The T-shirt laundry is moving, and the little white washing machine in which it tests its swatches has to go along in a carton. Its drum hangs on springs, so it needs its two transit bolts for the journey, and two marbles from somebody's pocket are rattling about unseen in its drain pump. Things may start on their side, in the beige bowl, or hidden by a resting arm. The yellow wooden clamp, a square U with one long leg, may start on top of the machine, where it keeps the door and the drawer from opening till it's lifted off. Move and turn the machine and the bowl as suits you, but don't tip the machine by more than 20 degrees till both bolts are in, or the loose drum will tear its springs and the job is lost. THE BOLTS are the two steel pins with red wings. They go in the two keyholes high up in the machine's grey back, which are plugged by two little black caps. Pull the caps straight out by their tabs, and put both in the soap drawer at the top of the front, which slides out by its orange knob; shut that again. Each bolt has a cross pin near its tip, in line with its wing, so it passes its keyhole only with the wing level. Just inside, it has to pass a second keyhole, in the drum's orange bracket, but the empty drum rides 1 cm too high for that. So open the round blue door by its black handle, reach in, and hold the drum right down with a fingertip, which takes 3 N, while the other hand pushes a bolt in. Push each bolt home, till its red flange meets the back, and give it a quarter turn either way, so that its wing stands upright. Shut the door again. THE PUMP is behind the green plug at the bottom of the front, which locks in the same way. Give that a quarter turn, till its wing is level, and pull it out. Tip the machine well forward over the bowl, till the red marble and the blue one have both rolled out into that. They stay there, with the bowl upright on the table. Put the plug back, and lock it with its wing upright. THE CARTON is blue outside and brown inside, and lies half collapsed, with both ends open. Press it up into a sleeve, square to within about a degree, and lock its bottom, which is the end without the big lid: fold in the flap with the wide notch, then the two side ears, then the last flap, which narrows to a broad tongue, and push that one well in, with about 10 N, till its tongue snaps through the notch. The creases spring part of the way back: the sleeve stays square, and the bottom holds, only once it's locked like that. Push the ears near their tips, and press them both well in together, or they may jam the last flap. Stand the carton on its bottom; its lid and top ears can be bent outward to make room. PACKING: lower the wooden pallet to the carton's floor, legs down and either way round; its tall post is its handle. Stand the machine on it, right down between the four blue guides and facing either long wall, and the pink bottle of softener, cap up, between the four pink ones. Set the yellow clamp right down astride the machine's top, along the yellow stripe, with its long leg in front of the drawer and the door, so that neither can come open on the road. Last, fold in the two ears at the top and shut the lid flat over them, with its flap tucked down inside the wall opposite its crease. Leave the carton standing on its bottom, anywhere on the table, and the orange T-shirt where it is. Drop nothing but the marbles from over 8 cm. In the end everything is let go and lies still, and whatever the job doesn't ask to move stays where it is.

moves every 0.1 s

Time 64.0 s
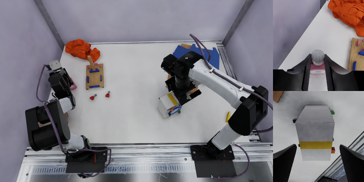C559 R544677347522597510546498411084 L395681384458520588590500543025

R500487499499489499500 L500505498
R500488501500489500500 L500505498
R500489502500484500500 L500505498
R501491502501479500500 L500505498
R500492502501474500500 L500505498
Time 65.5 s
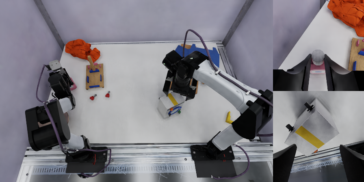C559 R544674347510597521597495474084 L395681384458520589590500543025

R498493503504473503500 L500504499
R498493503504481503500 L500504499
R499493503504487503500 L500504499
R499494504504493503500 L500504499
R499494503504495503500 L500504499
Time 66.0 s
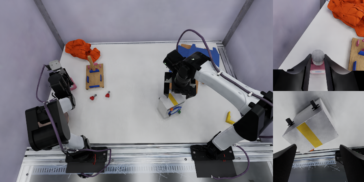C559 R544674347506597522600496491084 L395681384458520589590500543025

R499494503504497503500 L500504499
R499494503504497503500 L501504499
R499494503503498503500 L501504499
R499496503502499502500 L501503499
R499499502 L501503499
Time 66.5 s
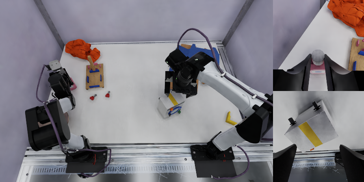C559 R544672347503597525600499494084 L395681384458520589590500543025

L501504499
L501503499
L501503499
L501503499
R500501500500492500500 L501503499
R500501500500484500500 L501503499
R500500501501477500500 L501503499
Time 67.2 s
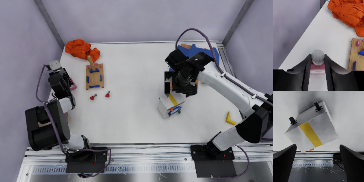C559 R543672348501597525600499501084 L395681384458520589590500543025

R500499500501473500500 L501503499
R500497500502471500500 L501503499
R500496500502470501500 L501503499
R500497500502470501500 L501503499
R500497501501470501500 L500503499
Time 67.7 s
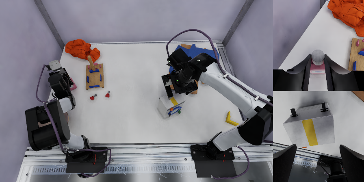C559 R544672347492597525594499533084 L395681384458520589590500543025

R499498501501469501500 L500503499
R498498500502469501500 L500503499
R498498500502469501500 L501503499
R498497500502469501500 L500503499
R498497500502469502500 L500503499
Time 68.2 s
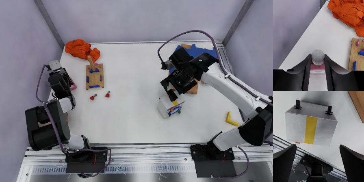C559 R544672348485596521577498564084 L395681384458520589590500543025

R498497500502469502500 L500502499
R498496500502469502500 L500502499
R498496499501469502500
R498496499501469502500
R498496498501469502500
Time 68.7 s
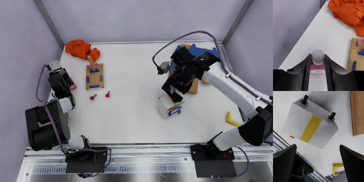C559 R545672348477596517551497586084 L395681384458520589590500543025

R498496497500468502500
R498495496500468502500
R498495496499468502500
R498494497499468502500
R497495497499469502500
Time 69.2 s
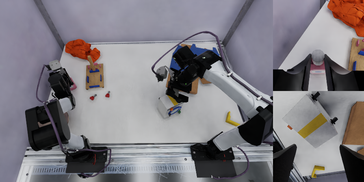C559 R545671348472595509518496598084 L395681384458520589590500543025

R497497497498469502500
R497498496497469502500
R497497496497468502500
R497497495497468502500
R497497494497468502500
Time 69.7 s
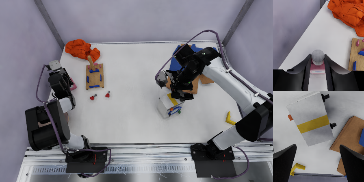C559 R546670349470595500482495598084 L395681384458520589590500543025

R497498493496469502500
R498498493496469502500
R498498493496477502500
R498498492496485502500
R498498492495492501500
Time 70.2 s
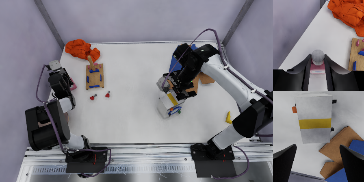C559 R545670350471595492456494590084 L395681384458520589590500543025

R497498493495496501500
R497498494495498501500
R497498494495499501500
R498499494496499501500
R499499495497500501500
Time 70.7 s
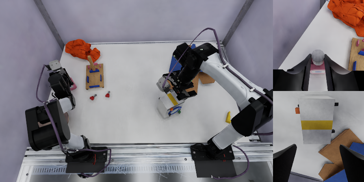C559 R545670349470595489453496588084 L395681384458520589590500543025

R500500496
hold
hold
hold
hold
R499506506502500500500 L500501500500500500514
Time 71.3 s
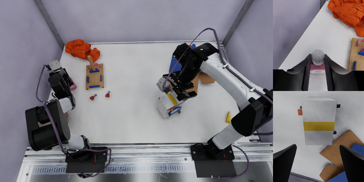C559 R545670348470594487453497588084 L395681384458520589590500543025

R498512511503501501500 L500501500500500499509
R497519512504500501500 L500501500500500499520
R498525511503500501500 L498485507506500501511
R497528509 L500486504504500501510
R497527508503500501500 L500478505507500502500
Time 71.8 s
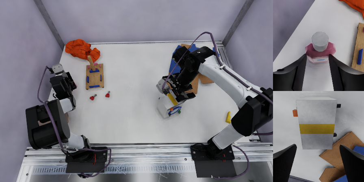C559 R545676349470594487454497589084 L396691380459534585590502543045

R498527506 L504472495506500502500
R499526503502500500500 L509472484503500501500
R499519503 L508468486504501502500
R500514501501500500500 L508469483501502504500
R502513499500500499500 L507476480495504506500
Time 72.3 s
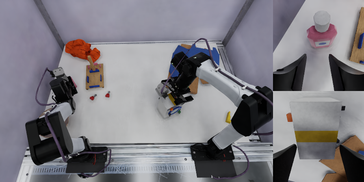C559 R545683349470594487454498589084 L399692371461544581591504542045

R503512497 L507480483496504506500
R502510498 L506481478493505508500
R501507500 L506483475490506508500
R501505501 L504482483493505508500
R501505501 L502479481493505509500
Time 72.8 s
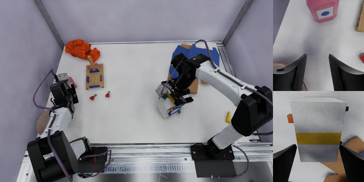C559 R545685348470594486454499589084 L403695356464561571593515534045

R501505500 L500476481493504510500
R501504500 L499474477491504511500
R501502501 L498470477491504512500
L497470478490505513495
L497473477489504513495
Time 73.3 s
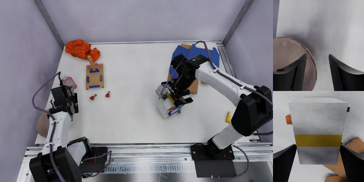C559 R545686348470594486454499589084 L406697341464576554593528523043

L497476477488504513491
L497477480490503513494
L495476489495502511500
L494476495499502511500
L493475500502501510500
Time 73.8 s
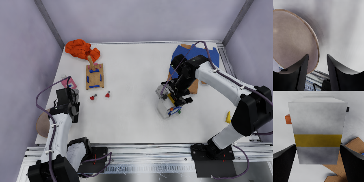C559 R545686348470595486454498589084 L408698326461585535592539509036

L493474504504502510500
L493475508505501509500
L493475511507501508500
L493475515509500507500
L495476518510502507500
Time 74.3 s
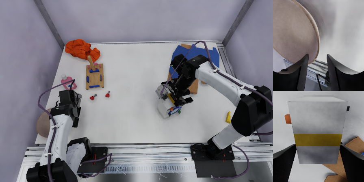C559 R545686349471595487454498589084 L408699320458587526590543502036

L498476520510503507500
L500477521510504507500
L499478522511503507500
L496478523513501506500
L495478524515499505500
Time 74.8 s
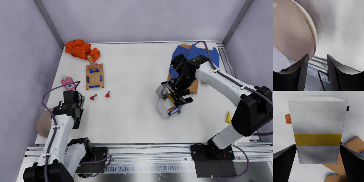C559 R545686349471595487454498589084 L410698318457587524589545494036

L494478525515498504500
L495478526516498504500
L495479526516498504500
L496480525515499503500
L497485521513499502500
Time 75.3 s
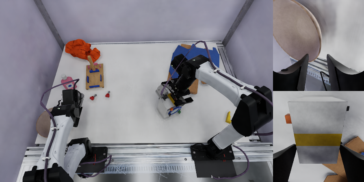C559 R545686349471595487454498589084 L409695322455584530588548497036

L498491516509499501500
L499497510505499501500
L500499505
L500500502
hold
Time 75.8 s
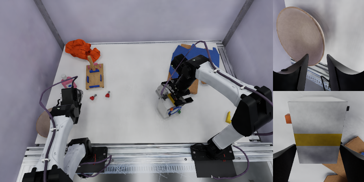C559 R545686349471595487454498589084 L408693325453581536587549502036

L500502499
L500502498
hold
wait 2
L501501495
L502501492
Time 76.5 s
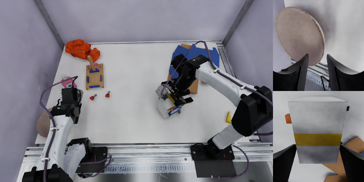C559 R545686349471595487454498589084 L408693325453581535587549502036

R500500500500500500492 L500503498502500500500
R500500500500500500492 L498506504504500500500
R500500500500500500490 L495515507503500500500
L495522509502501500500
L494525507501502500500
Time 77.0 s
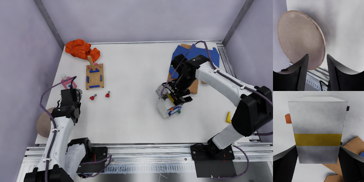C559 R545686349471595487454498589072 L407695327452579538586550506036

L497519506
L499515502500503500500
L501513499498503499500
L502515494496503498500
L502517491494503498500
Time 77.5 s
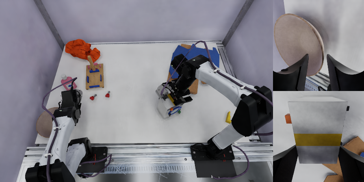C559 R545686349471595487454498589072 L406698328452578539586550506036

L502517489493502498500
L503516490493502498500
R500500500500500500460 L503514491494502498500
R500500500500500500460 L503513490495502498500
R500500500500500500460 L503512491495503498500
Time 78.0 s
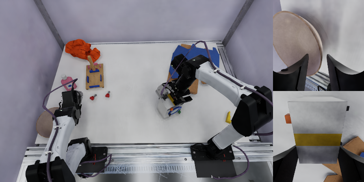C559 R545686349471595487454498589070 L406700327452580537586550504036

R500500500500500500460 L503511491495502498500
R500500500500500500460 L503510492496502498500
L503510492496502498500
L503510492496502498500
L503510492496502498500
L503508493496502498500
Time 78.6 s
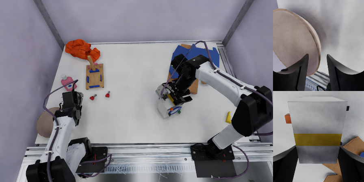C559 R545686349471595487454498589070 L406701326453581535587549503036

L502505496497502499500
L501502498
L500501498
L500501498
hold
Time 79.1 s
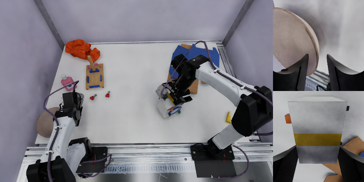C559 R545686349471595487454498589070 L407702325454582534587549501036

hold
hold
hold
R500497500 L500500500501500500464
R500493500 L500500500501500500464
R497489504505500503490 L500500500501500500476
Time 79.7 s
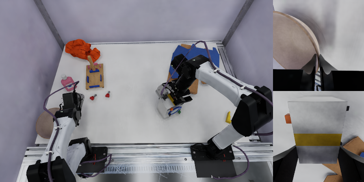C559 R545686349471595487454498589070 L407703325455582534588548500005

R495484508511500506490
R494480509515500508490
R493476509518500510490
R492477511516508509490
R492480512513517508490
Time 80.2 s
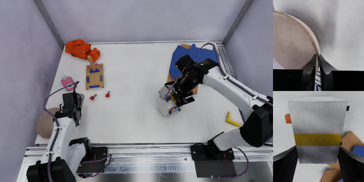C559 R547681348466594499456485589070 L407703325455582535588548500005

R491486513508524505490
R490489514505528504490
R485490515504530503490
R483491517505532504490
R482491519505533504490
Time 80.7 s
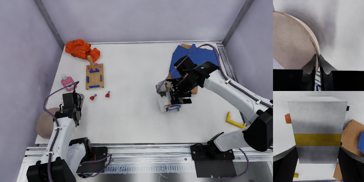C559 R546681349469594511484484597070 L407703325455582535588548500005

R482491521505533504490
R482491522505533504490
R481491523506533504490
R479488526507533504490
R476484529509533505490
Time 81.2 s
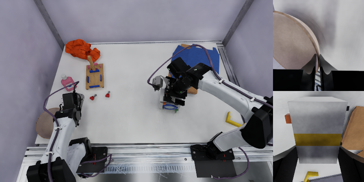C559 R544683350478596518517486597070 L407703325455582535588548500005

R474482531510533506490
R474482531511534506490
R476483529510534506490
R476483529510534506490
R477484528510534505490
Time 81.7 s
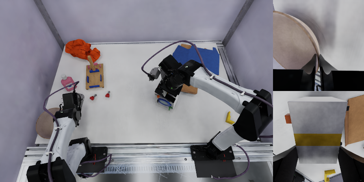C559 R539682354486595527549483585070 L407703325455582535588548500005

R479485526509533505490
R481485524509533504490
R483486521508533503490
R484486520507534501490
R484487519507534501490
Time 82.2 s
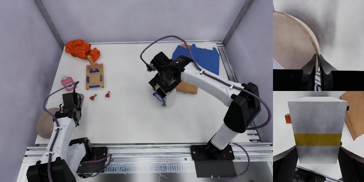C559 R533681358497595531575482563070 L407703325455582535588548500005

R486487519507534501490
R488488517507534500490
R489488517507533500490
R488488517508532499490
R486489518508529500490
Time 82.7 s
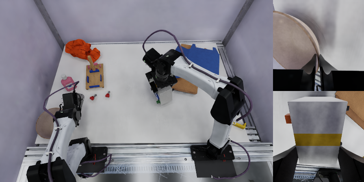C559 R529681362508595530592482534070 L407703325455582535588548500005

R486489518508527501490
R488491518508522502490
R490492518508517502490
R487494519508511506490
R482496521509507511490
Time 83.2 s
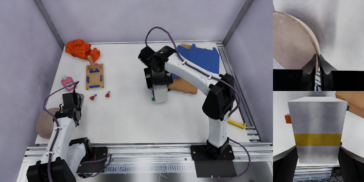C559 R525681364511595529597484516070 L407703325455582535588548500005

R481497521509505515490
R478500520509503519490
R488500515507504517490
R494494513508504515490
R495493513507503512490
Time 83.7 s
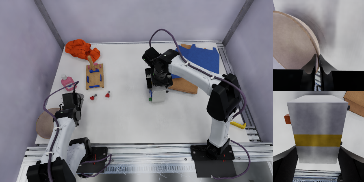C559 R524685365501596529599495513070 L407702325454582535587549500005

R495494511506502508490
R496495510506502505490
R497496508505502502490
R497496508505502502490
R497498508505502502490
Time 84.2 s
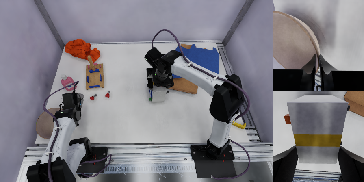C559 R524686365498596529599498512070 L407702325454582535587549501005

R497499508505502502490
R497501508505501502490
R496503509504502501490
R496503509504502501490
R496502509504501501490
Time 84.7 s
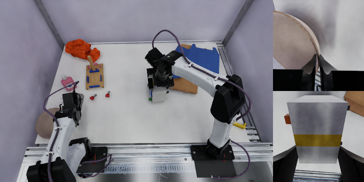C559 R524686365498595530599499512070 L407702325454582535587549501005

R496502509504501501490
R496502509504501501490
R496502509504502501490
R496502509504502501490
R496502508504501501490
R496502508504501501490
R496502508503501501490
R496502508503501501490
R496502508503501500490
R496502508503501500490
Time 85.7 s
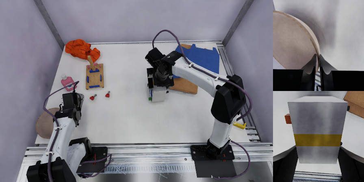C559 R524686366497595531599499512070 L407702325454582535587549501005

R497502506
R497502506
R497502505
R497502505
R498502503
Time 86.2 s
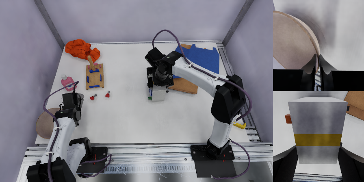C559 R524686367497594533599499511070 L407702325454582535587549501005

R499502502
R499502502
R499502502
R499502502
R498502502
R498502502
R498502502
R499502502
R499502502
R499502502 L511492501500504500496
R498502502 L521483502500508500496
R498502501 L535483502499513500496
R498502501 L542483503500516500496
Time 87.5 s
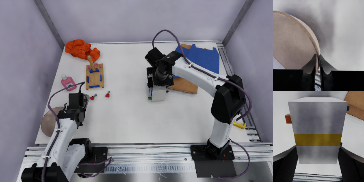C559 R524686367497594533599499511070 L415702325461583539588546490005

R499502502 L539484504501514502496
R499502502 L536485502502512503496
R499502502 L534485501502511504496
R498502502 L532485501502511505496
R498502502 L533485500503511505496
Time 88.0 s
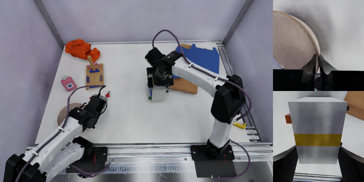C559 R524686367497594533599499511070 L433701325474585546584543468005

R499502502 L534485499504510505496
R499502502 L533485499504510505496
R499502502 L534485498504510505496
R498502501 L534485498505510505496
R498502501 L533485497505510505496
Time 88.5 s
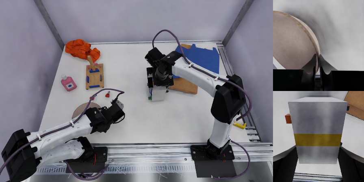C559 R524686367497594533599499511070 L451701322484585550576542451005

R498502502 L534485495506511505496
R499502502 L533485494506511505496
R499502502 L533486493506512505496
R499502502 L532486492506512505496
R499502502 L532486491507512505496
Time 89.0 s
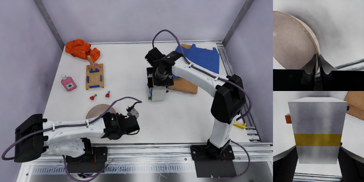C559 R524686367497594533599499511070 L467701316494586551567542438005

R499502502 L532486491507513505496
R499502502 L533486489507513504496
R499502502 L534487488508513504496
R498502502 L532487488508513504496
R498502501 L521487495508509504496
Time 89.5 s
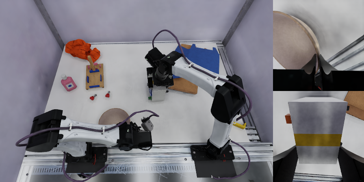C559 R524686367497594533599499511070 L482701308503586552554542427005

R498502501 L516487498508507503496
R499502502 L514487499508507503496
R499502502 L515487497507508504496
R499502502 L514487498507508504496
R498502502 L510490502507506503496
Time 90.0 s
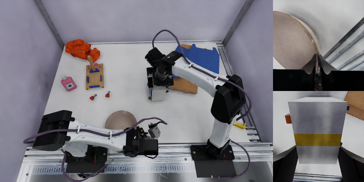C559 R524686367497594533599499511070 L489701304508585552550542424005

R499502502 L504494504507504504496
R499502502 L501497505507504505496
R499502502 L502498505507503504496
R498502501 L502500506506503503496
R498502501 L501501506505502503496
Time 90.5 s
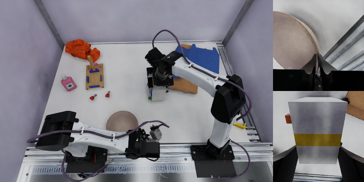C559 R524686367497594533599499511070 L490702303508584554547544424005

R498502502 L501503506505502503496
R499502502 L500503505505502503496
R499502502 L500502504504502503496
R499502502 L498501504504502503496
R499502502 L498501504504502503496
R499502502 L498501504504502503496
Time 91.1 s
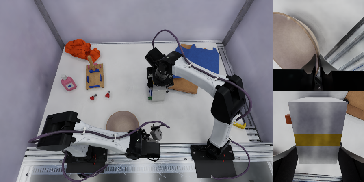C559 R524686367497594533599499511070 L490702304508583555547545424005

R498502501 L498501504504502503496
R498502501 L498501504503502503496
R498502501 L497501503502501503496
R499502502 L497500502
R499502502 L497500501
